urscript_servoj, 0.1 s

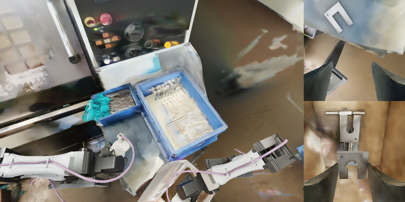R joints 110 83 36 -25 -6 -21, -84 -173 99, -20 25 -95, 75 66 2, 48. L joints -91 69 58 -61 -19 -42, 31 174 240, 33 -29 -90, -70 -71 -3, 63. Camera -96 4 1068, 46 -2 -89, -6 -100 0
servoj([1.9120, 1.4472, 0.6200, -0.4291, -0.1000, -0.3694]) # right
rq_move(115) # right
servoj([-1.5812, 1.1998, 1.0104, -1.0708, -0.3358, -0.7410]) # left
rq_move(69) # left

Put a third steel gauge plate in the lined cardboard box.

servoj([1.9074, 1.5204, 0.5822, -0.3406, -0.0977, -0.3752]) # right
rq_move(247) # right
servoj([-1.5024, 1.2391, 0.9903, -1.0345, -0.3974, -0.8625]) # left
rq_move(50) # left
